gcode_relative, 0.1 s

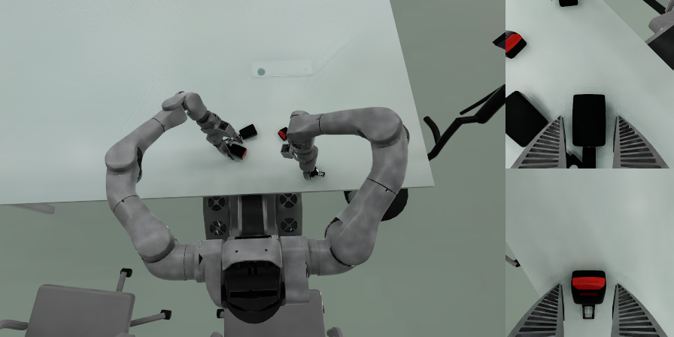R 365 -256 25, -7 -25 -96, 95 -30 1, 75. L 470 65 24, -24 -44 -86, -88 47 0, 75. Camera -6 -11 1284, 29 0 -96, -3 -100 -1

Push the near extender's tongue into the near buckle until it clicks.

T1 G91 G1 X1.0 Y-0.3 Z0.4 A-0.3 B-0.1 C0.0 S73.4
T2 G91 G1 X-0.1 Y-0.3 Z0.0 A0.0 B0.0 C0.0 S73.1
